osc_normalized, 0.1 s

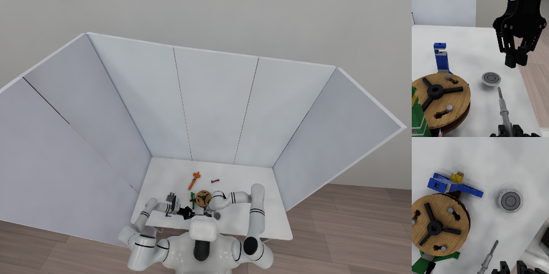R 218 -16 140, -3 22 -98, -90 -43 -6, 19. L 238 83 77, -4 -80 -60, -100 1 6, 15. Camera -51 -41 1334, 63 2 -77, 2 -100 -2

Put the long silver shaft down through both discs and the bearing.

[0.000, 0.000, 0.000, 0.000, 0.000, 0.000, 0.39, 0.039, -0.022, 0.107, 0.029, 0.031, 0.049, 1.00]
